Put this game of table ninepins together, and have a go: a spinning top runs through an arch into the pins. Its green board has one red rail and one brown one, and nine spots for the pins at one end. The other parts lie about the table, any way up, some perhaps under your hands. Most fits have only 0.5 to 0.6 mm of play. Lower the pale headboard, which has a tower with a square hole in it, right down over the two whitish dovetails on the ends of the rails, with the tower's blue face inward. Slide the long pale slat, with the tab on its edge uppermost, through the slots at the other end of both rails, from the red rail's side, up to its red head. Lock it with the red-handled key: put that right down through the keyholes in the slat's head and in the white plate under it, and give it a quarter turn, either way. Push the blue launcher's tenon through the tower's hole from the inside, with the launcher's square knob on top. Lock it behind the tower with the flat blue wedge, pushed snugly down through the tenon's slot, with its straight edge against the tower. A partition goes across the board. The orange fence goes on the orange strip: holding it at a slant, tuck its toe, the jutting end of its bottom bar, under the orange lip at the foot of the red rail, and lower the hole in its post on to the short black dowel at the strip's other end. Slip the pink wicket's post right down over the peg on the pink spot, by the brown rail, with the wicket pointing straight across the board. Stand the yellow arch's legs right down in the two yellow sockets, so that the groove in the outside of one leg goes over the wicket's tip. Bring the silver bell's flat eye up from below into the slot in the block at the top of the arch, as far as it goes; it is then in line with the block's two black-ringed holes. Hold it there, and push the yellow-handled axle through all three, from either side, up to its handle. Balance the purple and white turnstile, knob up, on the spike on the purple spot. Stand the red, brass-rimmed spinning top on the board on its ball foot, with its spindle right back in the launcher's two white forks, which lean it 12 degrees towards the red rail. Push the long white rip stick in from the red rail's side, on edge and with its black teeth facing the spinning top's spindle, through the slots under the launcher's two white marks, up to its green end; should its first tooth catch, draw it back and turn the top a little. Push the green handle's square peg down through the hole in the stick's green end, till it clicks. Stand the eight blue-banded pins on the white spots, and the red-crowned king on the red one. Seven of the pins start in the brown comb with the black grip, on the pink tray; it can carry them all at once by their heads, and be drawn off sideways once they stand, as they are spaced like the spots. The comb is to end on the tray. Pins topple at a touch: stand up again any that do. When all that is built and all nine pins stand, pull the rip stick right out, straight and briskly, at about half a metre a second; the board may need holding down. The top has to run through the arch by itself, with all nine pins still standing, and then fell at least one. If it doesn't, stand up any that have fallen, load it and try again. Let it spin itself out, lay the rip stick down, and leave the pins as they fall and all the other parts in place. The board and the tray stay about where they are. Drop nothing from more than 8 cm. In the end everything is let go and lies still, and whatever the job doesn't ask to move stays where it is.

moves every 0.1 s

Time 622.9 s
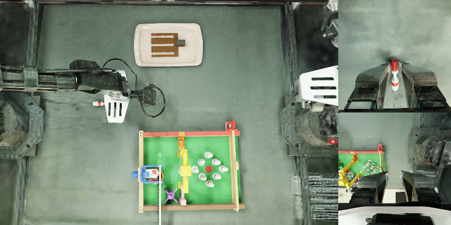C579 R573633279499600500400499498021 L460715298485599499501501600009

L502497501
L502498500
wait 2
L501500500
L500502500
